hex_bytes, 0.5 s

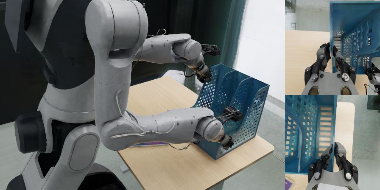R 351 698 764, 59 71 40, 56 0 -83, 4. L 306 549 1031, 53 77 36, 56 0 -83, 4. Camera 762, 0 52 85, 100 0 0

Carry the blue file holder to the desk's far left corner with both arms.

97B73870183E7FD7C9FFF9147106B183C7F07B6FFF
